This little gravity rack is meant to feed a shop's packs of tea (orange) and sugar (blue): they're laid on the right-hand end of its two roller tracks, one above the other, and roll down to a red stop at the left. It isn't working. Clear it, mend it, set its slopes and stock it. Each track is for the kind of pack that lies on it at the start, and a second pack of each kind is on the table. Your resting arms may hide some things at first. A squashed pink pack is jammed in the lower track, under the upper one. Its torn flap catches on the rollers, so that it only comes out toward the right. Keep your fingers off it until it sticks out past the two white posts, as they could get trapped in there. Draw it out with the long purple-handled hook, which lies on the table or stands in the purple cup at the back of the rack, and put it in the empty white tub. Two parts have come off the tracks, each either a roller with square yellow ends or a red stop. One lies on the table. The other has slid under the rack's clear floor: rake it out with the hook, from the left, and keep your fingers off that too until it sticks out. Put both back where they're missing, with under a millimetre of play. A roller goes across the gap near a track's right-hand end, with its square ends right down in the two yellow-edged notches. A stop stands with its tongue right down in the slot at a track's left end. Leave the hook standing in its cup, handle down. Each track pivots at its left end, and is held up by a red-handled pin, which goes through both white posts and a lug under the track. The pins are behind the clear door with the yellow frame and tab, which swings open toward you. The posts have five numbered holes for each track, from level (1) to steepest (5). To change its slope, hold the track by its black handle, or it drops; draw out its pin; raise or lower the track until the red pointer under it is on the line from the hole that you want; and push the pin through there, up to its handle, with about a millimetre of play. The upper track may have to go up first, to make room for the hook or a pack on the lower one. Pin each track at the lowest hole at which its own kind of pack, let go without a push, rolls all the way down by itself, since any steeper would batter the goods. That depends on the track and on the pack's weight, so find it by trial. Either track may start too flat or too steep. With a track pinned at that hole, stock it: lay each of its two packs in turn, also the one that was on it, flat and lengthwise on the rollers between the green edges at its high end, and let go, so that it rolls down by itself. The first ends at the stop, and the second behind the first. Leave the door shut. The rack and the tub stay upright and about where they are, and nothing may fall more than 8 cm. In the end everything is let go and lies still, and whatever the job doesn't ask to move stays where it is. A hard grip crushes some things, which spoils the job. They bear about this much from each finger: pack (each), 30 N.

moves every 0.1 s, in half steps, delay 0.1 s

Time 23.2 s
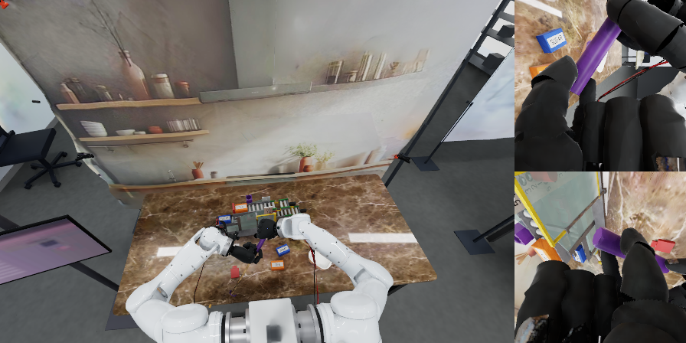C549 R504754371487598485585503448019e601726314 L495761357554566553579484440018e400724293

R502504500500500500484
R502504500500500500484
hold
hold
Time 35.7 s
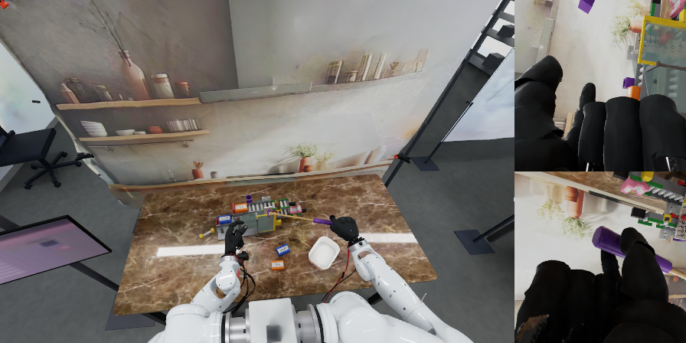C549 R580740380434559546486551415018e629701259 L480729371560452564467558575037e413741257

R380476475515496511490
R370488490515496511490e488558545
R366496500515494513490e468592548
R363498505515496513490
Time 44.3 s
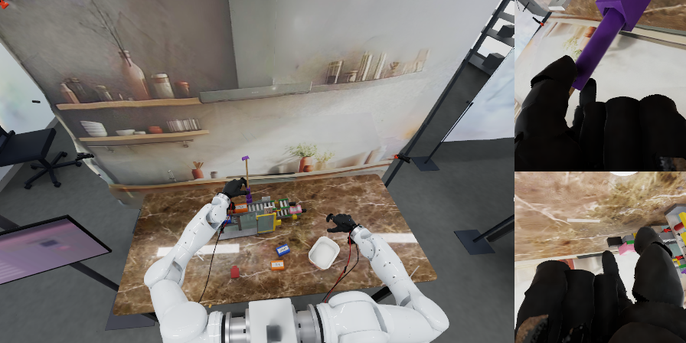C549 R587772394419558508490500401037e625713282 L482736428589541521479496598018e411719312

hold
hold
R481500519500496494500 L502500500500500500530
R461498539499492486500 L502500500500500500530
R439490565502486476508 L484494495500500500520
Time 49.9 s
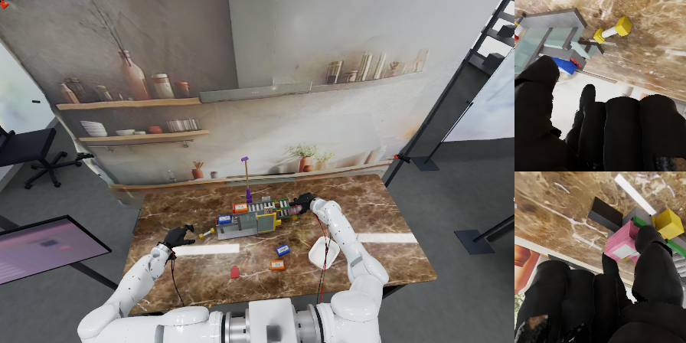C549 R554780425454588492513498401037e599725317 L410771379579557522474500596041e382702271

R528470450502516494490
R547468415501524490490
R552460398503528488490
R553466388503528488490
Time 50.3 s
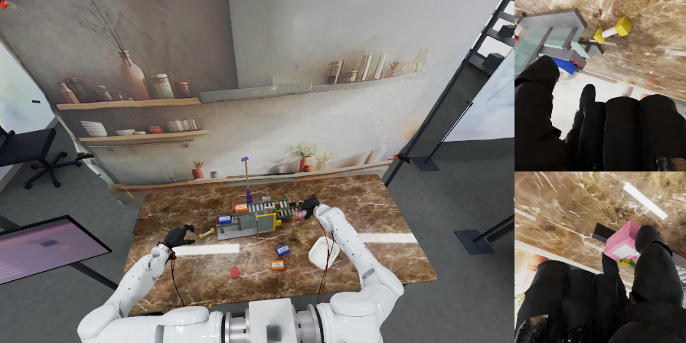C549 R562776412459591498498497400037e609724306 L410771379579557522474500596041e382702271

R553474386501528488490
R555490386501530488490
R555500386501530486490
R555512386499528486490
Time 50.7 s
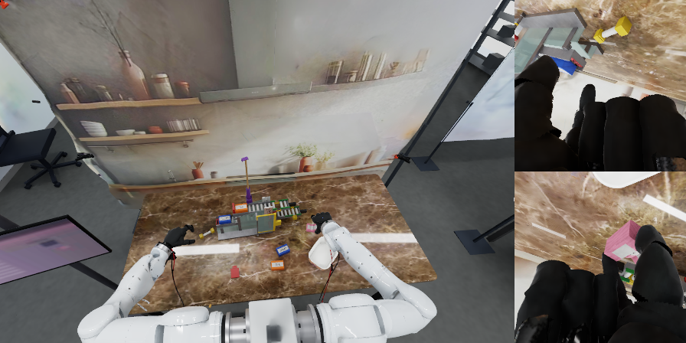C549 R573773392467594505478498402037e622716289 L410771379579557522474500596041e382702271

R555518386499528486490
R541522411501522490490
R527522434501516492490e508482471
R516518471500508496490e498508478
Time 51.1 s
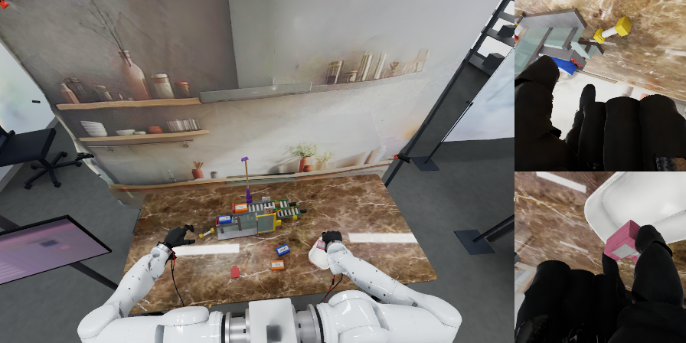C549 R585779368479597510458500409037e629704279 L410771379579557522474500596041e382702271

R504516494
R503504508
R501496510
R499490510
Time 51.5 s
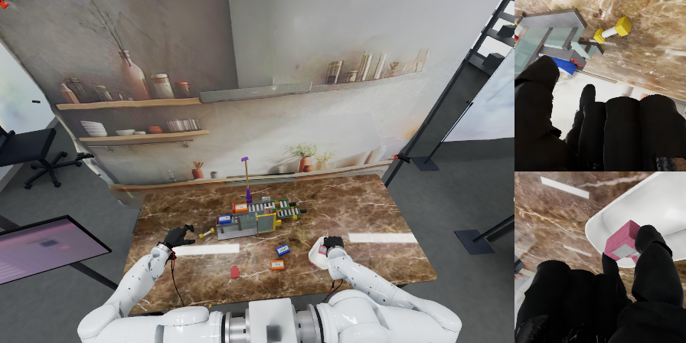C549 R586783364480598508455498410037e629706276 L410771379579557522474500596041e382702271

R499490510
R499490512
R499490510
R499492508
R502494504
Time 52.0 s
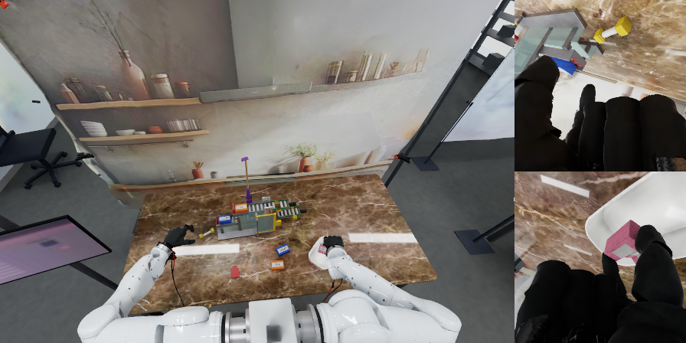C549 R586782365480597509456499410037e629706276 L410771379579557522474500596041e382702271

R502496504
hold
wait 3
R502518500
R502538502
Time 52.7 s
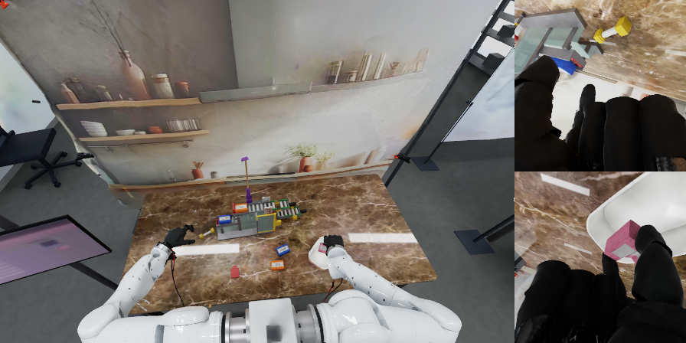C549 R586782366480597511456500410037e628707276 L410771379579557522474500596041e382702271

R502560500
R500572498
R500558496
R500536498e483530489
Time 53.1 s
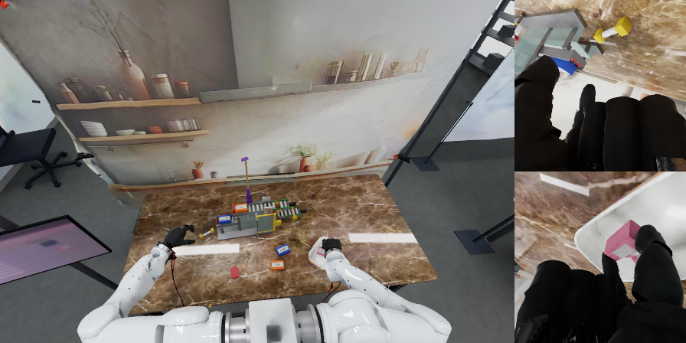C549 R586793366480597510455500410037e625714275 L410771379579557522474500596041e382702271

R502516502e487520491
R502512498
R502506500
hold
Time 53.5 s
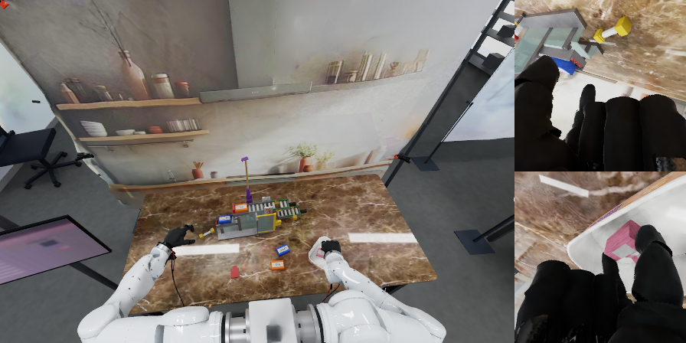C549 R586797366480597510455500411037e623718273 L410771379579557522474500596041e382702271

hold
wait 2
R500500500500500500521 L519506487503516512500
R500500500500502500521 L538512475508530525500
R500478500500502500517 L559516466513546533505
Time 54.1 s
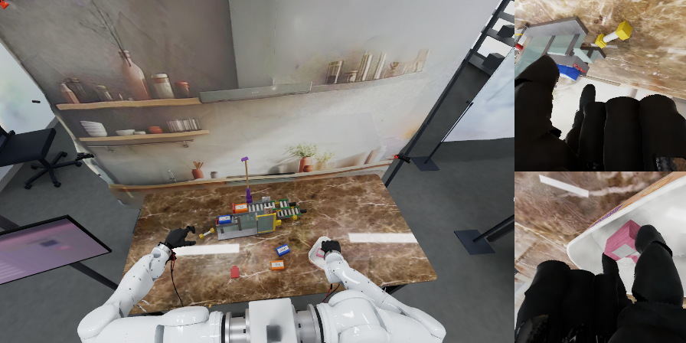C549 R586797366480597510455500411043e623717273 L413773377576563516482497598041e382702271

R500456498 L572520457517556539505
R500428504 L578518456517558541505
R500416504 L582518454517560541500
R501428538510486525500 L582516456519562540505
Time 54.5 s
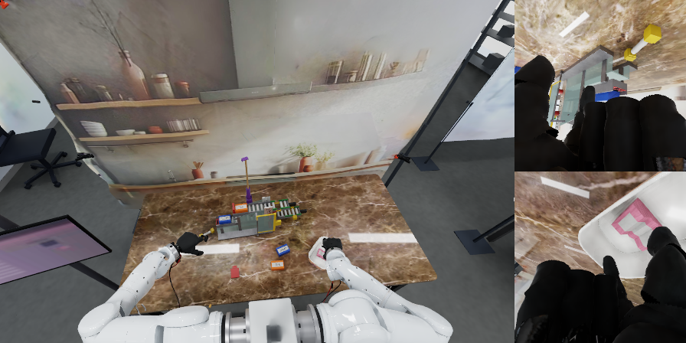C549 R586787366480597510454500411051e626712274 L426778367555583497525487596047e382702272

R501448568518474552500 L582518456519560540500
R523458586520472558500e500496478 L584518456527556538500
R527466590519472560500e486536497 L586516454537556535500
R528472582518480554500 L588518451540556533500
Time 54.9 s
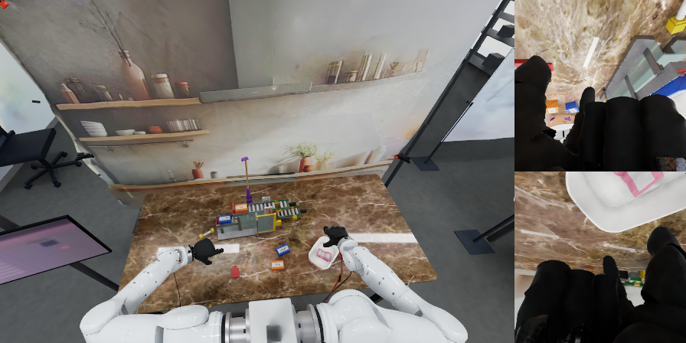C549 R584776379443582511475496403051e628707273 L441783358523597496567487573050e383702273

R525476572515484543500 L588520449538556531500
R514484553510488531500 L588520447538556531500
R511488541506492523500 L588520447540554533500
R504494520503496510500 L573518460530542524505
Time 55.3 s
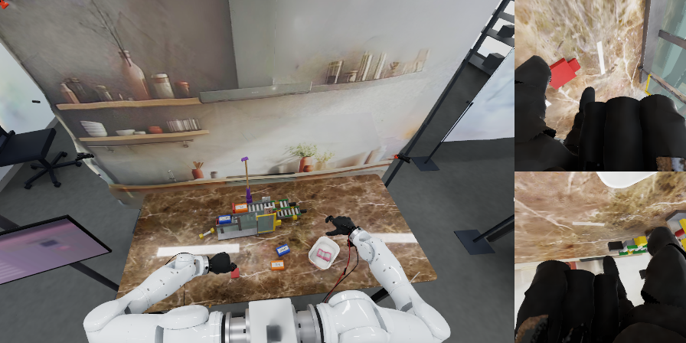C549 R587772391421561509488499401051e624715277 L456789347499598520593493536050e384704274

R505498508 L559518468521532516505
L529520488511516509500
L516518497
L504512504
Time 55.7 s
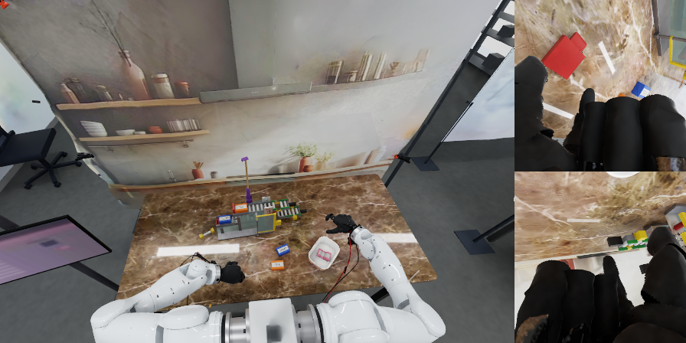C549 R588772393419558509489500401051e623717279 L465793342493594534598501518054e385708275

L504504502e504512496
L506500500
L504498500
L504498500
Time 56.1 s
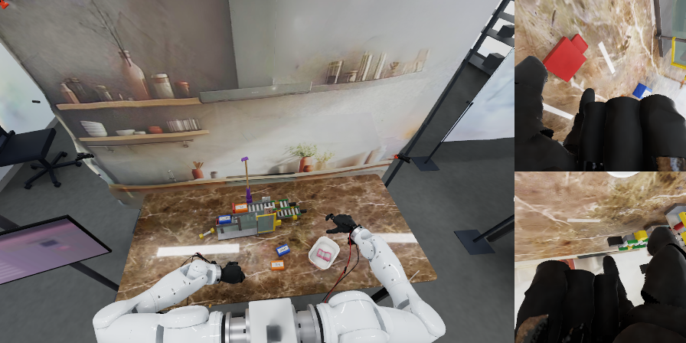C549 R588772393419558509489500401051e623717279 L465795343493594534598501518054e386710275

L504498502
L504498502
hold
hold
hold
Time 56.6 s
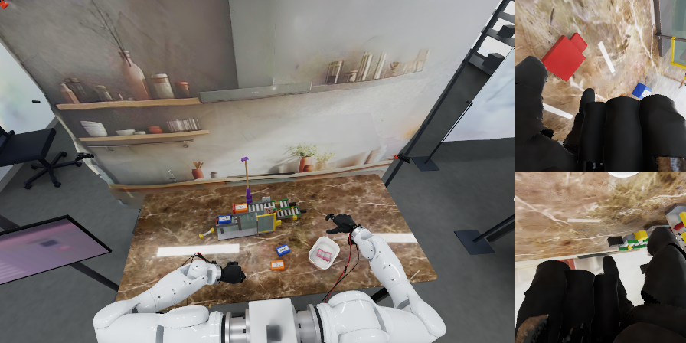C549 R588772393419558509489500401051e623717279 L465794343493594534598501518054e386710275

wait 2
L502512502500506500500
L502524506498510498500
L499532508
L497534508
L500532504500500500496
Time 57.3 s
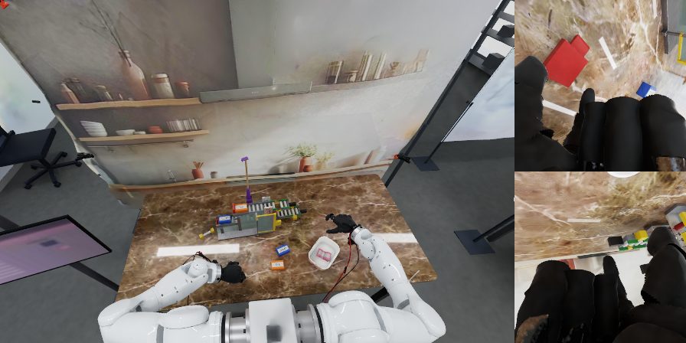C549 R588772393419558509489500401051e623717279 L466799344496594534599500514054e388713277

L500532502
L500522500500500500460
L500512498500500500460
L498504498500500502467
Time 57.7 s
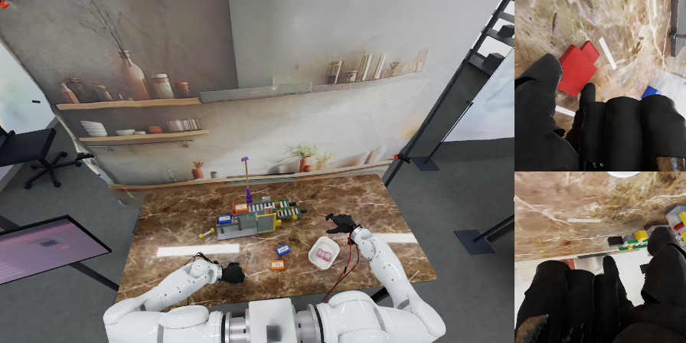C549 R588772393419558509489500401051e623717279 L466803345496594534599499514036e389715278

L498504496500500502467
L498504496500500502467
L498504496
L498504496
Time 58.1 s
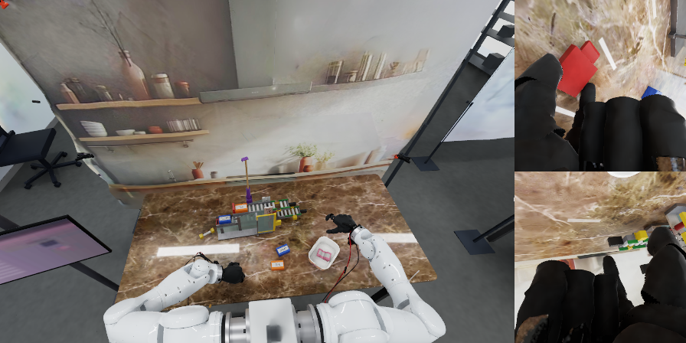C549 R588772393419558509489500401051e623717279 L466803345496594534599500514036e389715278

L498504496
L498504496
L498504496
L498504496
L498504496
L498504496
L498504496
L498504496
L498488496
L498472496
L493454510494490494490
L488442527493482489490
L477442544485468485490
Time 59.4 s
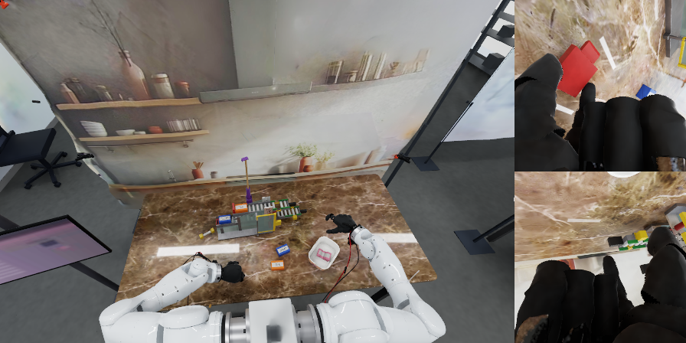C549 R588772393419558509489500401051e623717279 L465798345497595530598498518036e388713277

L472446556480456478490
L465450561478450476500
L463452559476450476500
L500500500500500500500
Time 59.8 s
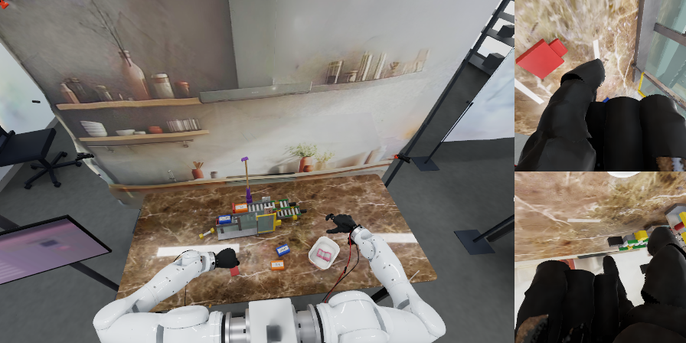C549 R588772393419558509489500401051e623717279 L460787355506599514586488549000e386710276

L500500500500500500500
L506492500489488489500
L493488515498494498500
L496498502
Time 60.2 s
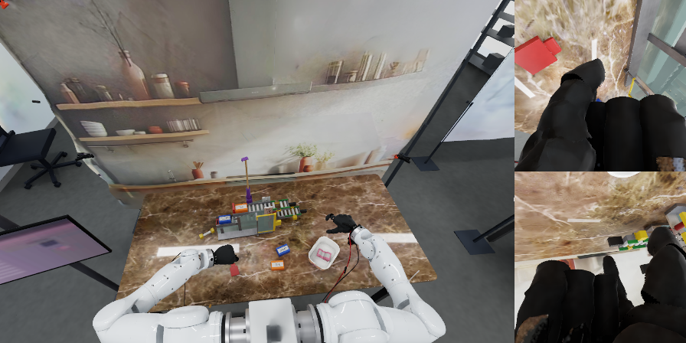C549 R588772393419558509489500401051e623717279 L460786356508599511583487553000e386710276

L498498504
L498498504
L500496504
L500496502
hold
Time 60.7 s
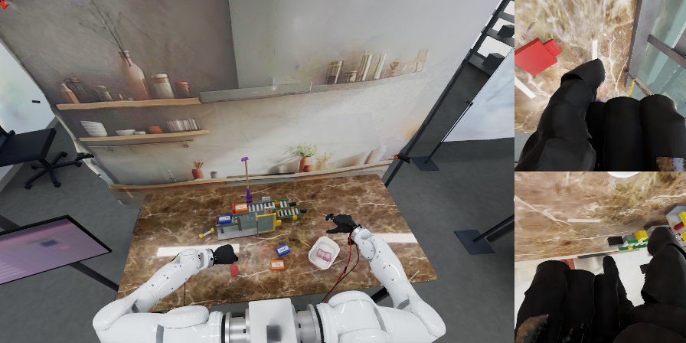C549 R588772393419558509489500401051e623717279 L460786356508599511583487554000e386710276

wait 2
L507506487506508506518
L514514471511518515518
L526524452514528523540
L533530442518536527534
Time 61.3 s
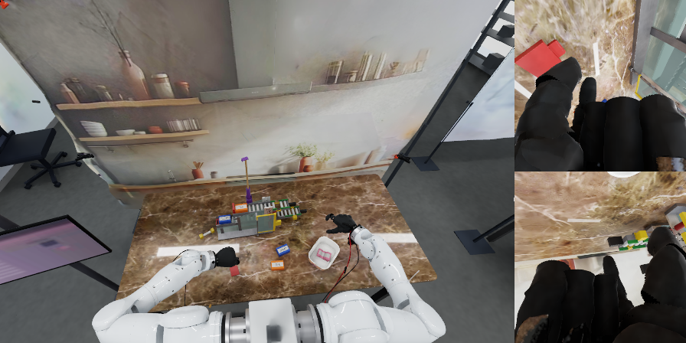C549 R588772393419558509489500401051e623717279 L461788353501599517589491545021e386710276

L527528456511526519525
L518528473505514508512
L509524491502506504505
L504522494
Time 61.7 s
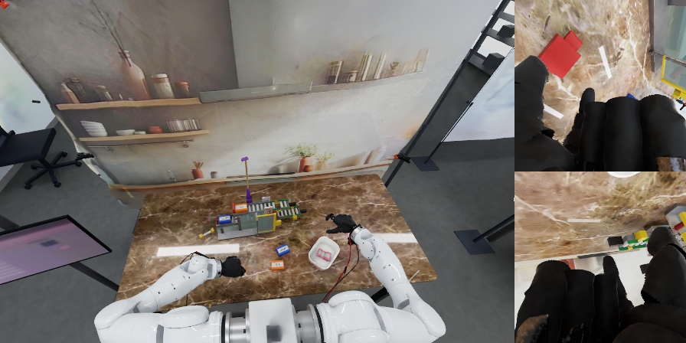C549 R588772393419558509489500401051e623717279 L465793347492596526595500530053e387711276

L502512498
L502506498
L502502498
L502502498
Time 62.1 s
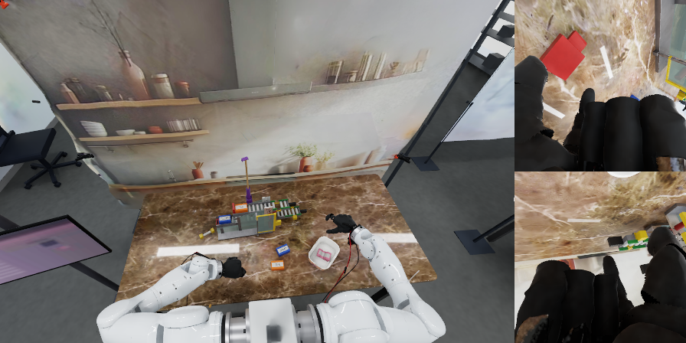C549 R588772393419558509489500401051e623717279 L465794347492596525595500530054e387712276

L502502496
L502502496
L502502498
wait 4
L498514500
L498526502
L498534502
L498534504
L498536502
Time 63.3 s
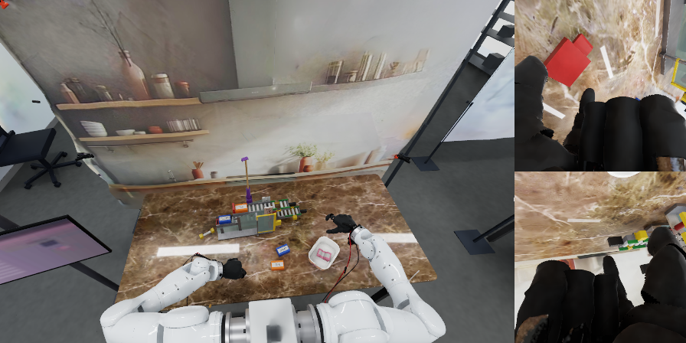C549 R588772393419558509489500401051e623717279 L465800347492596525595500530054e389715277

L498536502
L500522500498498498460
L500500500500500500460
L500500500500500500467
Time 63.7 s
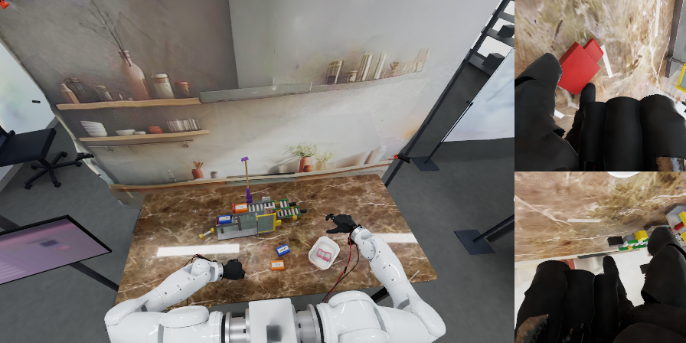C549 R588772393419558509489500401051e623717279 L465803348493597525595499530037e390717278

L498490498500500500467
L498490500500500500467
L498494500
L496498502
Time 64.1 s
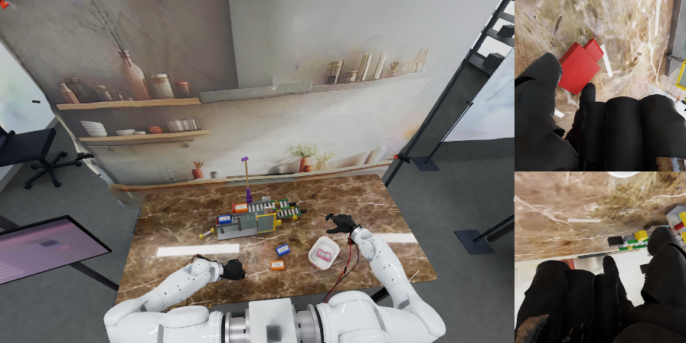C549 R588772393419558509489500401051e623717279 L466803347494597525596499530037e390716278

L496498504
L498482504
L498468502
L500458504
L498460504
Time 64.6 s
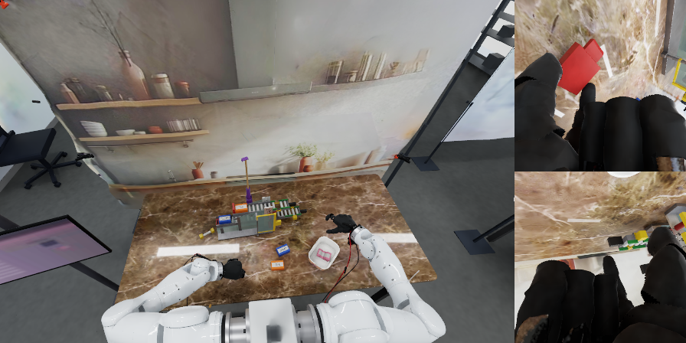C549 R588772393419558509489500401051e623717279 L465799347493597525595499530037e389715277

L498474504
L498490504
hold
hold
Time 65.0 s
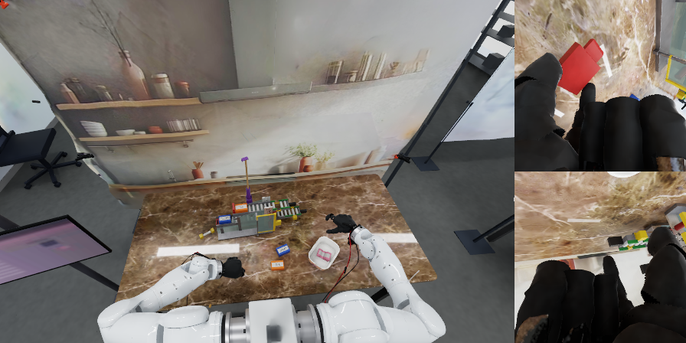C549 R588772393419558509489500401051e623717279 L465795347493597525596499530037e387713277

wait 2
L491496511491488491490
L484494521481478483490
L471494534474468476490
L469494542468460467490
L464494545466458467490
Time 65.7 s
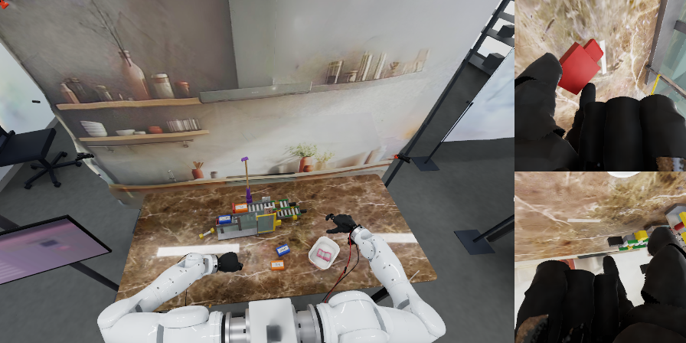C549 R588772393419558509489500401051e623717279 L462793352506599509587491548037e388713277

L465496543464458467490
L467496544464458467490
L465496541466458467490
L465496541469460463490
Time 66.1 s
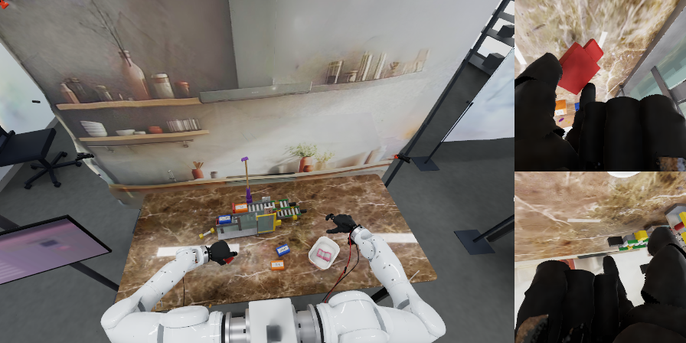C549 R588772393419558509489500401051e623717279 L456791359528596490568487572037e389715278

L465498541473460462490
L465498541477458458490
L467498540481460454490
L467500540484460453490
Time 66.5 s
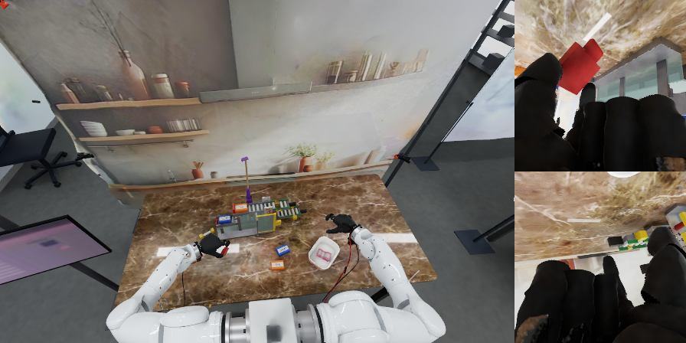C549 R588772393419558509489500401051e623717279 L450789368558580485540488591037e392719279

L467500540482460452490
L467500538482460452490
L467500538481460454490
L474502530485466461490
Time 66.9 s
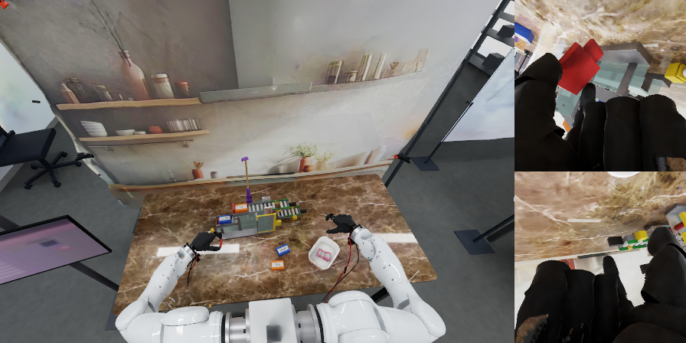C549 R588772393419558509489500401051e623717279 L442787378587549501503492600037e396725279

L480500525489472467490
L487502517490480475490
L491502513493486483490
L496502506497492492490
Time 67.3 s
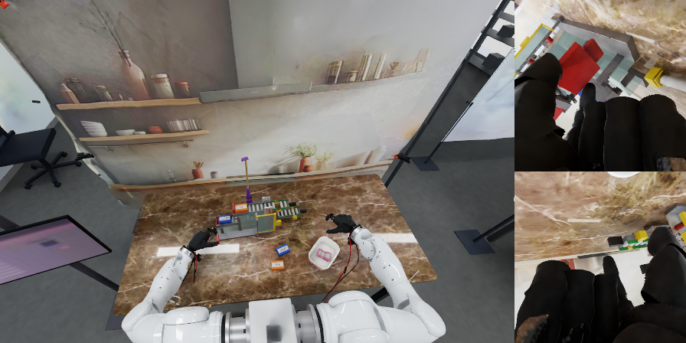C549 R588772393419558509489500401051e623717279 L438786383594530514485501599037e399729279

hold
hold
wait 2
L502482504
L502464506
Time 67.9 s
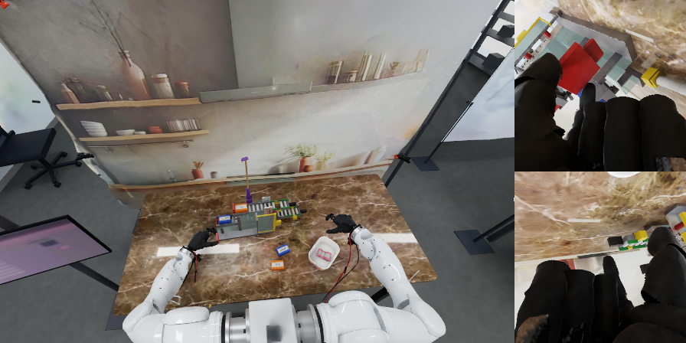C549 R588772393419558509489500401051e623717279 L437786384595527516482503598037e399729279

L495442510500502502490
L495434512
L494438528
L493450538502502502490
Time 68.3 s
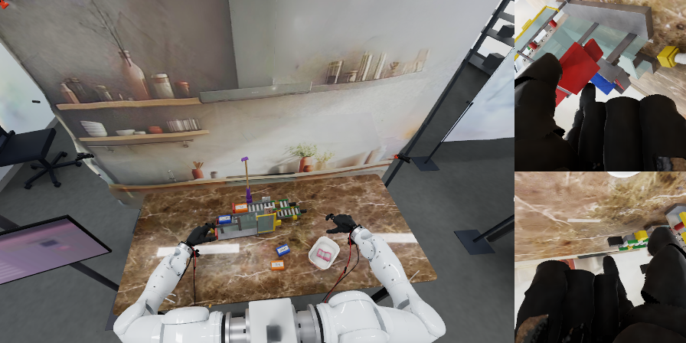C549 R588772393419558509489500401051e623717279 L437776386595527516483504598037e396725278

L487468559
L480480577500500502490
L482488579
L484492571502500502490
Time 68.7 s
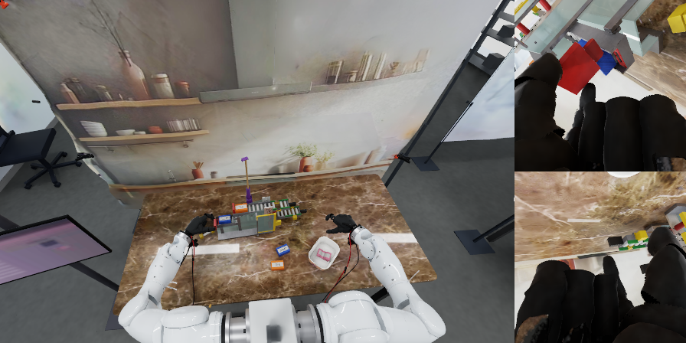C549 R588772393419558509489500401051e623717279 L435771396595528514484505599037e397725284

L494506546
L502516526
L507520511
L506516504
